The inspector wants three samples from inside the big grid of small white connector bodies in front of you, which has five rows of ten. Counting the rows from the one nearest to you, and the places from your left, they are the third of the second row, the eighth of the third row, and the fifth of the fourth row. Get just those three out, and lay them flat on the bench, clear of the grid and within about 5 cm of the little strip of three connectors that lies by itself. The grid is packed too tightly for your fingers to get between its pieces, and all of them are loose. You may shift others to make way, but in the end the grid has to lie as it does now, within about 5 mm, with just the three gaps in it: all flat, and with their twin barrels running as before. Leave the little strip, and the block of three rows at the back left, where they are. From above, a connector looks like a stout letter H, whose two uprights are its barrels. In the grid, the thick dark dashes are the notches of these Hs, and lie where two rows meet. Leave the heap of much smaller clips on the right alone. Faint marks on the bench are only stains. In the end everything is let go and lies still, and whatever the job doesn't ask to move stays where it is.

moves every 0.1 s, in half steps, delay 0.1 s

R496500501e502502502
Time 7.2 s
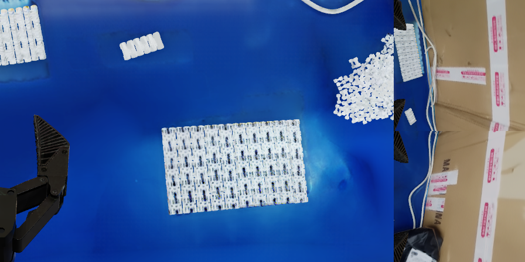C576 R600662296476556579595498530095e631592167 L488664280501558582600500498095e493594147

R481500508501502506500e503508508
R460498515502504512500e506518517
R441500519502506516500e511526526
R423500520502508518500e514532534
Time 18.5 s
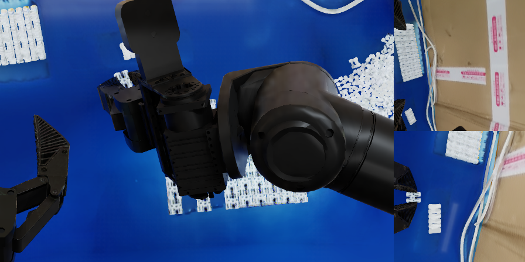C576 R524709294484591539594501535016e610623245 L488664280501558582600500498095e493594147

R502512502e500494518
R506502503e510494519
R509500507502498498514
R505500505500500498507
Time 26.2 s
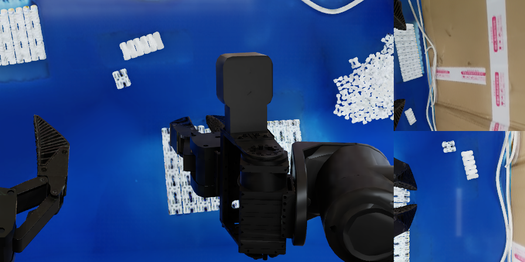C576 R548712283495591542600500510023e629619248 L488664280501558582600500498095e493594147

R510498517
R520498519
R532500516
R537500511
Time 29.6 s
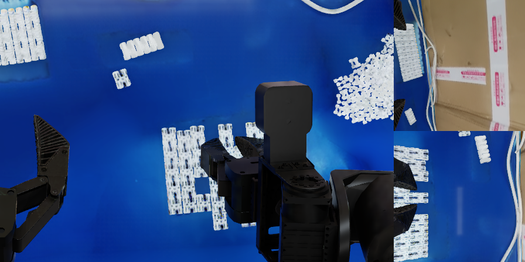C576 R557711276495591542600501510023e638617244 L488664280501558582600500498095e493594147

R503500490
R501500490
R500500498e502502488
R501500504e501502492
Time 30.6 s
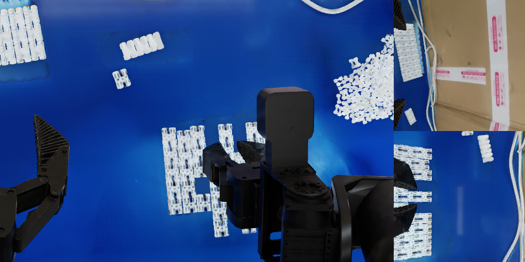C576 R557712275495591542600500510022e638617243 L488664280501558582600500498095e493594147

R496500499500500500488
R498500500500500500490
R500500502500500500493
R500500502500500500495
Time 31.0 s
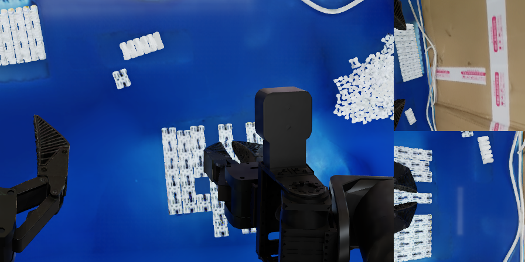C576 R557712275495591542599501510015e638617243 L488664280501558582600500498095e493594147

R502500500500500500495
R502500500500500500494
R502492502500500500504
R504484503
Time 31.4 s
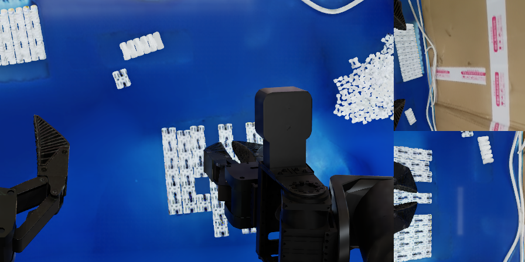C576 R557711274495591542599501510015e638617243 L488664280501558582600500498095e493594147

R503470504
R504460503
R502474502
R502492502
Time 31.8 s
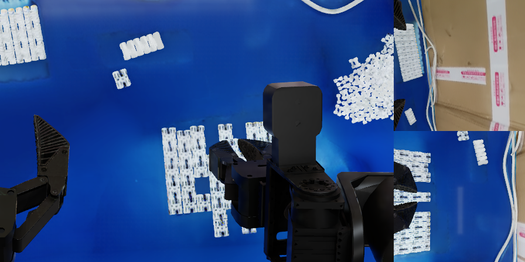C576 R557706275495591542599501510015e640616244 L488664280501558582600500498095e493594147

hold
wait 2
R491500511
R479500521
R458498541502494500500
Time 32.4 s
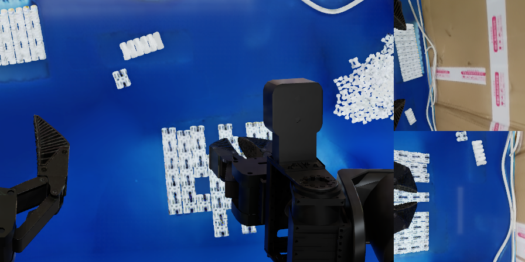C576 R557706276495591542599501510015e639616245 L488664280501558582600500498095e493594147

R445498553502488500500
R437494562502484502500
R437494562502482502500
R442494561502482500500
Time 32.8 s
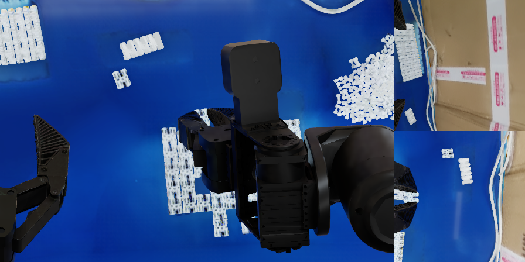C576 R545706286490591541598501521015e631617253 L488664280501558582600500498095e493594147

R444496557502482500500
R449496552502484502500
R453498548502486500500
R467514536502490500500
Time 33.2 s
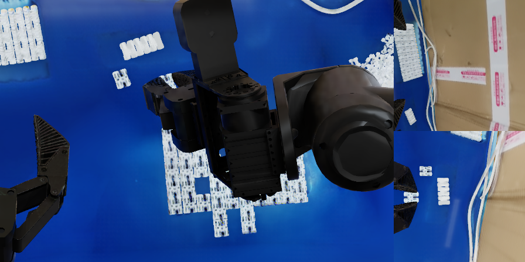C576 R536706295486591539595501532015e624616259 L488664280501558582600500498095e493594147

R475528525
R491532509
R494522501
R502512498
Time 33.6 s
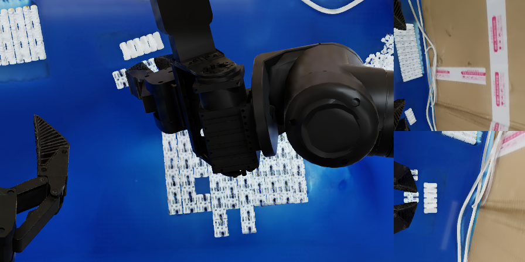C576 R532711299484591539594501535016e618615262 L488664280501558582600500498095e493594147

R506504497
R506502497500500500514
R502502498500500500507
hold
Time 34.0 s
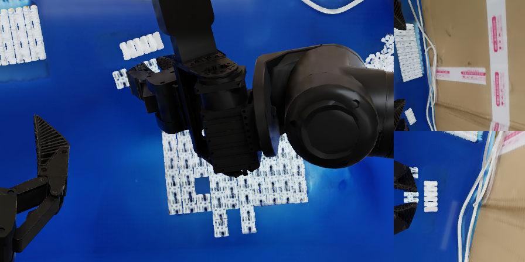C576 R533711299484591540594501535020e619615262 L488664280501558582600500498095e493594147

hold
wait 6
R500486500
R500472500
R523466497500502500500
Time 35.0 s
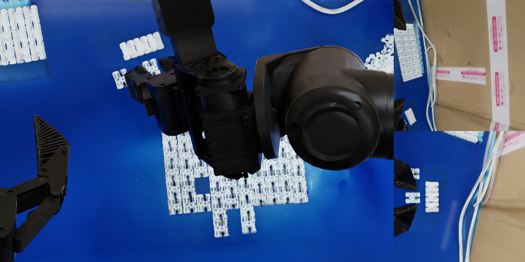C576 R533710299484591539594501535023e620615261 L488664280501558582600500498095e493594147

R543468492500506500500
R571486483500514500500
R584498475500518500500
R599504469498522498500
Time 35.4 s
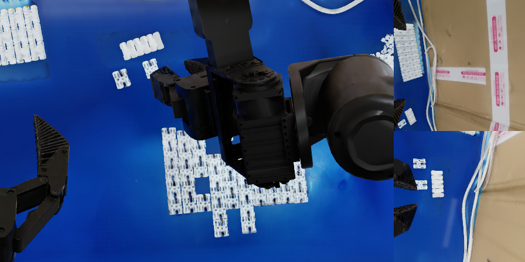C576 R542705297486590541596501529023e629614259 L488664280501558582600500498095e493594147

R603502467498524498500
R599504469498522498500
R593506468498520500500
R565520478500512500500
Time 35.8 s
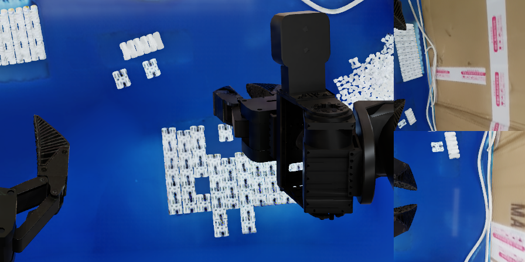C576 R561705291493590542599501513023e642612252 L488664280501558582600500498095e493594147

R543536483
R521532491
R515524496
R507512493
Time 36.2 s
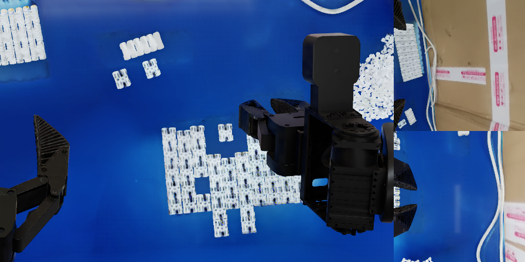C576 R568711288495590542600501510023e646611248 L488664280501558582600500498095e493594147

R506504485
R504502486
R505500495
hold
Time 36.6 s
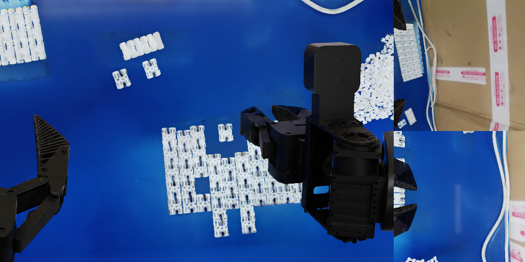C576 R569712286495590542600501510023e647612246 L488664280501558582600500498095e493594147

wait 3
R503500496
R501500492
R502500488
R502500488
R501500490
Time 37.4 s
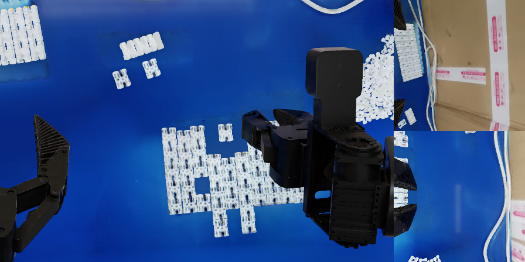C576 R570712285495590542600501510023e647612246 L488664280501558582600500498095e493594147

R501500490
R502500488
R502502488
R502502488
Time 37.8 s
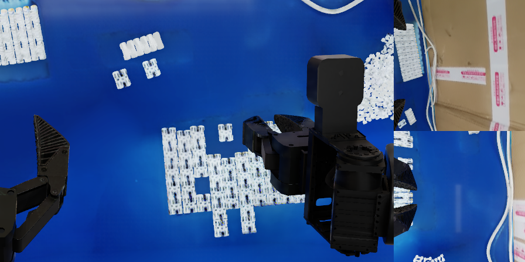C576 R570712283495590543600501509023e647612245 L488664280501558582600500498095e493594147

R502500488
R502500488
R502500488
R501500490
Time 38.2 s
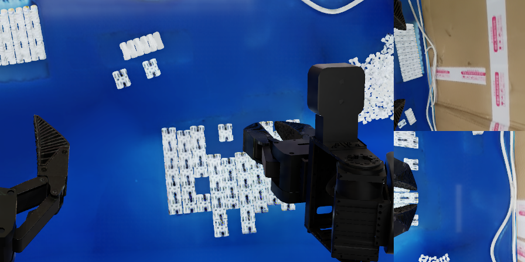C576 R570712281495590543600501509023e648612244 L488664280501558582600500498095e493594147

R502500488
R502500488
R502502488
R501502490
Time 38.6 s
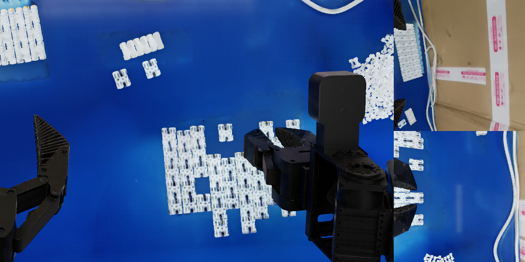C576 R570711279495590543600501509023e648612243 L488664280501558582600500498095e493594147

R501500490
R502500488
R502500488
R504502488
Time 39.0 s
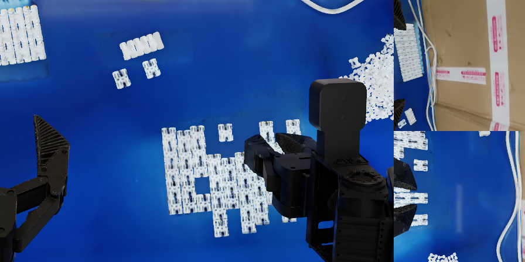C576 R570711277495590543600501509023e648612242 L488664280501558582600500498095e493594147

R502500488
R502500488
R502500488
R501502490
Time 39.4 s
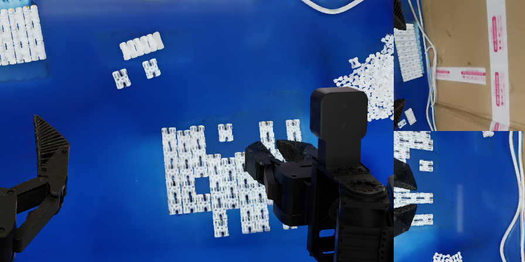C576 R570711275495590543600501510023e649612241 L488664280501558582600500498095e493594147

R502502488
R502500488
R502500488
R501500490
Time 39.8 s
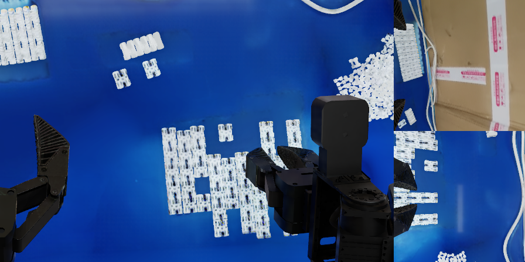C576 R571712273495590542600501510023e649612240 L488664280501558582600500498095e493594147

R502500488
R502500488
R502502488
R501500490
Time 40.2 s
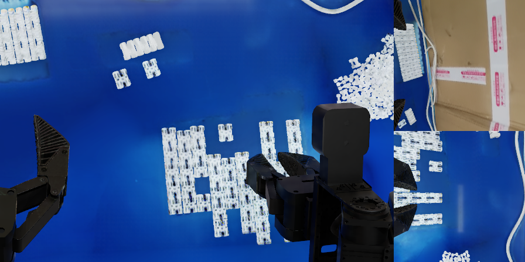C576 R571712271495590543600501510023e649612239 L488664280501558582600500498095e493594147

R502500488
R501500496
R501502504
R501500508
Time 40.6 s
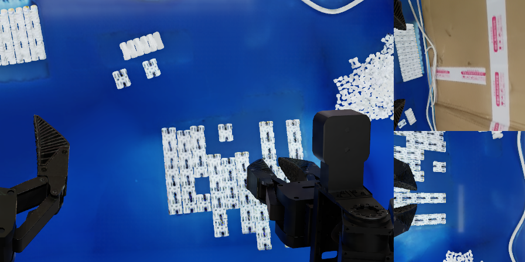C576 R571712270495591542600501510023e649612239 L488664280501558582600500498095e493594147

R501500506
R501500504
hold
hold
R500500502500500500487
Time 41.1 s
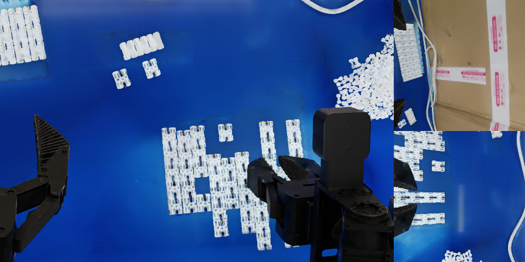C576 R571712270495590542600501509023e649612239 L488664280501558582600500498095e493594147

R500500502500500500487
R500500502500500500490
R500500502500500500494
R500500500500500500494
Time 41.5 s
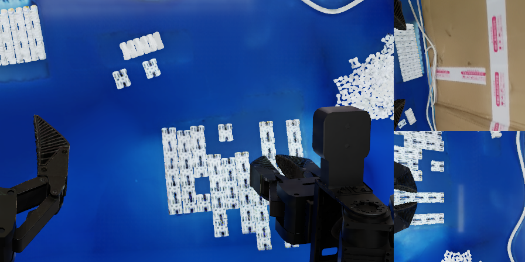C576 R571711271495590542600501509016e649612239 L488664280501558582600500498095e493594147

R500500500500500500494
R502492500500500500504
R504484501
R502470502
R502462502
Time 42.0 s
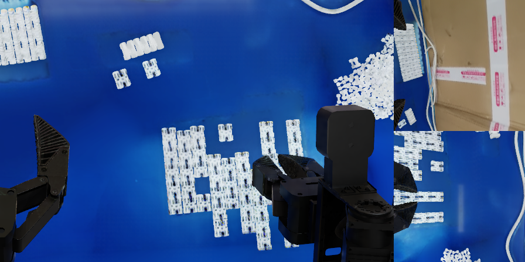C576 R572709270495591542600501510015e651611240 L488664280501558582600500498095e493594147

R500474502
R500492502
hold
hold
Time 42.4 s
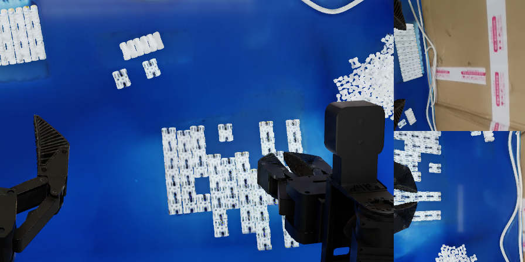C576 R572705271495590542600501510016e651610240 L488664280501558582600500498095e493594147

R489498511
R479498521
R458498543500496500500
R446498558500492500500
R436494572504488503500
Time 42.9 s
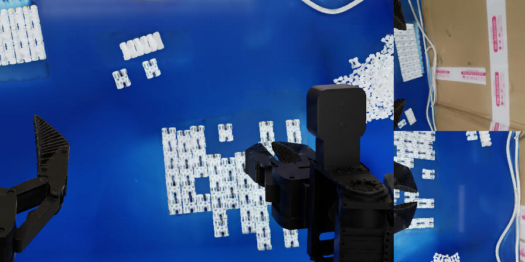C576 R567706276495591541599500512016e648612244 L488664280501558582600500498095e493594147

R434494572504482503500
R439496567502482500500
R441494567502484500500
R444494561502486500500
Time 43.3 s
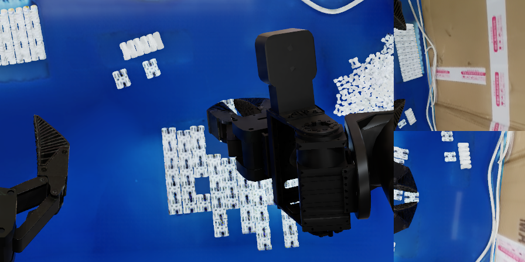C576 R553706289489591540597501525016e638613254 L488664280501558582600500498095e493594147

R448494558502486502500
R451496552502488502500
R457496551502488500500
R463510538502492500500
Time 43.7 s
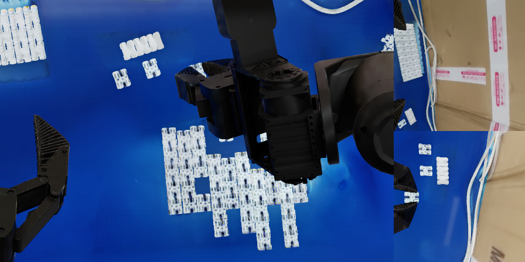C576 R545706298485591539594501533016e632613260 L488664280501558582600500498095e493594147

R474526531
R487530510
R494524501
R500512498
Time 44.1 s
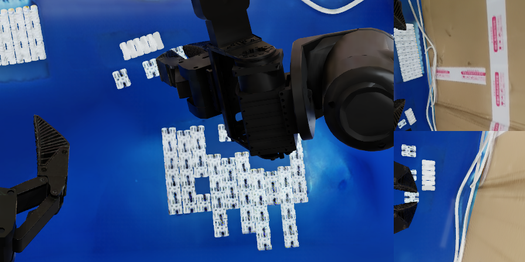C576 R541710304484590540594501535016e626613263 L488664280501558582600500498095e493594147

R506506497
R504502497500500500514
R503502496500500500507
hold
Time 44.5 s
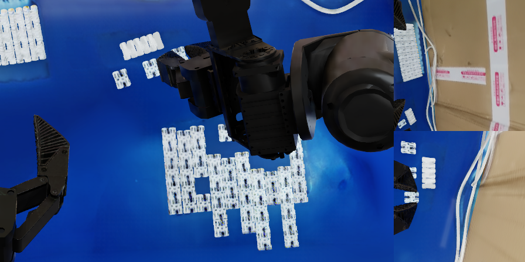C576 R542711303484590540594501535023e626613263 L488664280501558582600500498095e493594147

hold
hold
hold
hold
hold
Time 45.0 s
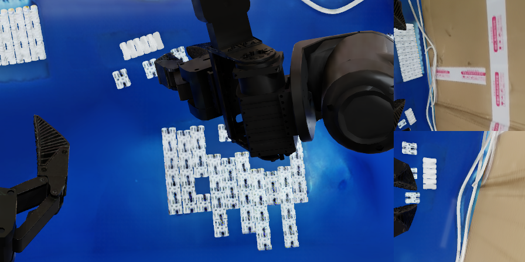C576 R542712303484590540594501535023e626613263 L488664280501558582600500498095e493594147

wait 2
R502484502
R502468502
R510466483
R520472458
R533490434498506500500
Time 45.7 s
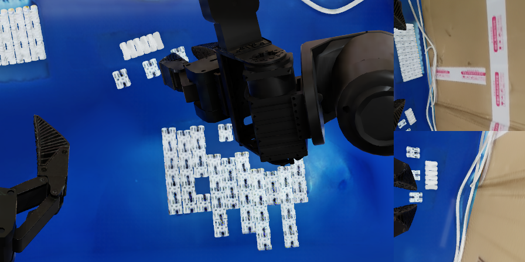C576 R543706301484590540594501535023e629613262 L488664280501558582600500498095e493594147

R538500426498512500500
R541504415498514500500
R542504407498512500500
R548506397496514499500
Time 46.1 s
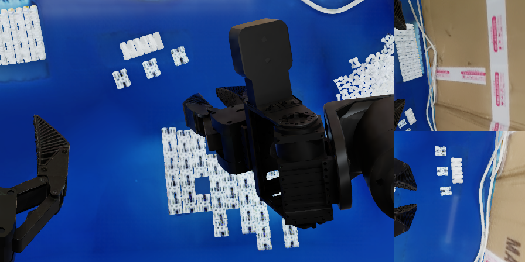C576 R550704287487590542596501527023e637614253 L488664280501558582600500498095e493594147

R550506394496516499500
R550506392496516499500
R551504390496514499500
R548504397496512499500
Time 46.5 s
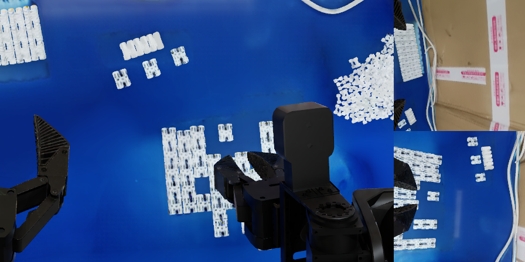C576 R561704265493590543599501514023e645614240 L488664280501558582600500498095e493594147

R545504403496510499500
R539502420498506498500
R531504431
R520502454
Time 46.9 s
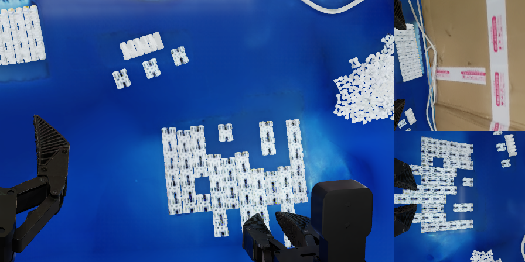C576 R568705251495590543600501510023e649613231 L488664280501558582600500498095e493594147

R516502470e512494471
R508500487e509496479
R505502493
hold
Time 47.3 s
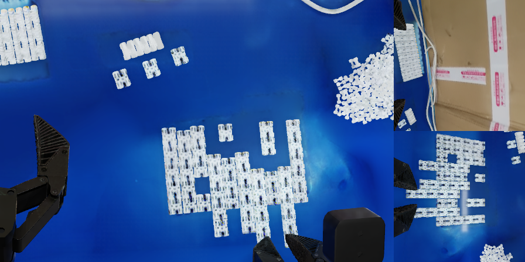C576 R570705246495590542600501510023e651612226 L488664280501558582600500498095e493594147

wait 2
R494502499500500502500e499500490
R485506494501500506500e497500459
R484512484501500506500e496498425
R502524466e493492400
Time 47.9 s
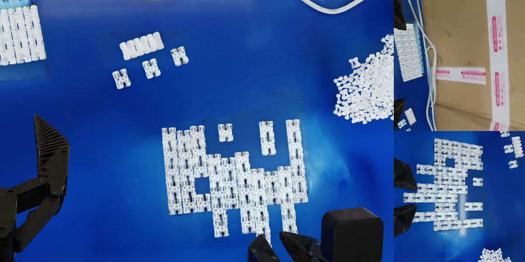C576 R568705246492589544599504511023e651612221 L488664280501558582600500498095e493594147

R526534455496504497500e494482392
R545536451493504491500e494478404
R540526459493502491500e496480435
R519512478e498490471
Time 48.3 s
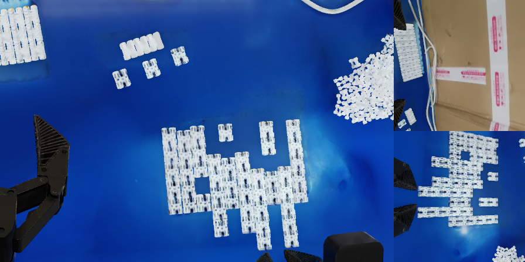C576 R573711240494590543599501511023e650609204 L488664280501558582600500498095e493594147

R505504491
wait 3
R497500504
R497500508
R497500510
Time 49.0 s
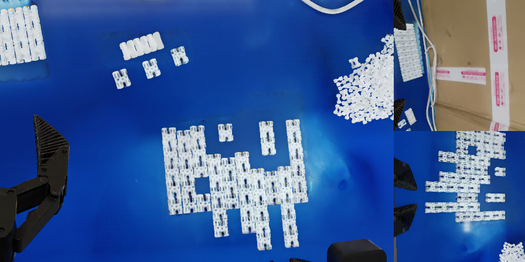C576 R574712238495591542599500510023e650609201 L488664280501558582600500498095e493594147

R498500514500502500500
R498500514
R498498514
R498498512
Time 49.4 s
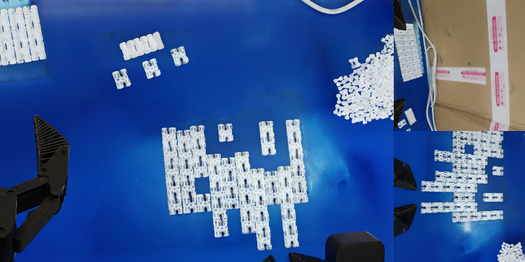C576 R574712240496591542600500510023e650609202 L488664280501558582600500498095e493594147

R498500512
R498500512
R498500514
R498498514
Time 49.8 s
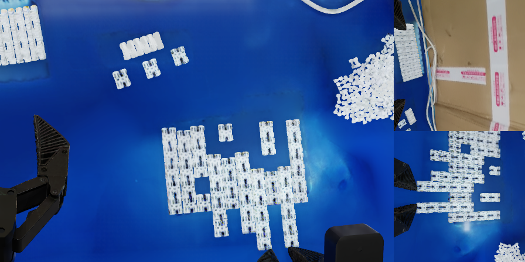C576 R574712242496591542600500510023e649609203 L488664280501558582600500498095e493594147

R498498514
R500498512
R500500512
R500500512
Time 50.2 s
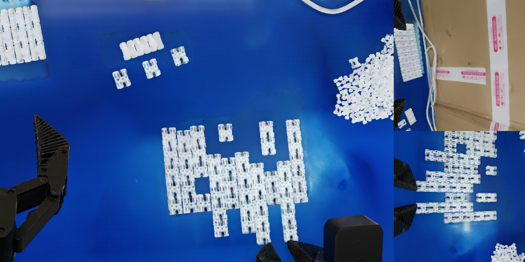C576 R573712244495591542600501509023e649610204 L488664280501558582600500498095e493594147

R500500514
R498500514
R498498514
R498498512
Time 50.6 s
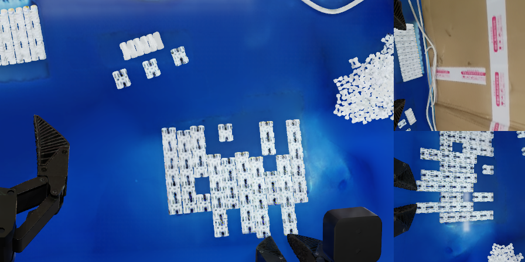C576 R573712246496591542600500510023e649610204 L488664280501558582600500498095e493594147

R498498512
R498500514
R498500514
R498498514
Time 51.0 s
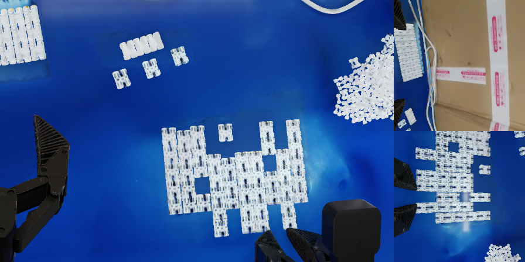C576 R573712248496591542600500510023e649611205 L488664280501558582600500498095e493594147

R498500512
R498498512
R498500512
R498500514
